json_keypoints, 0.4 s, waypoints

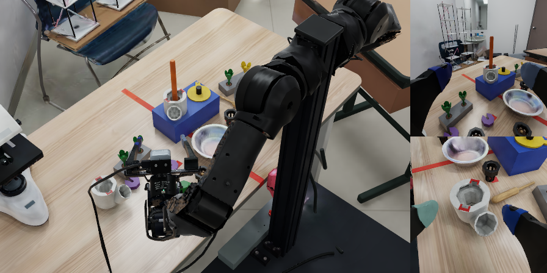R 191 -215 88, 32 83 -45, 93 -37 -1, 83. L 233 208 230, 70 -67 24, -69 -72 -1, 89. Camera -372 735 1126, 45 -50 -74, -74 -67 0
{"right": {"points": [152.2, -314.9, 142.0, 143.0, -196.0, 88.6, 239.3, -233.8, 88.1]}, "left": {"points": [149.5, 288.5, 201.1, 195.6, 168.4, 229.7, 271.0, 246.9, 230.4]}}

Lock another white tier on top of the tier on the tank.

{"right": {"points": [165.0, -283.1, 111.3, 155.4, -164.8, 57.0, 251.4, -201.5, 57.4]}, "left": {"points": [149.5, 288.6, 200.8, 195.2, 168.2, 229.5, 271.4, 247.4, 230.2]}}
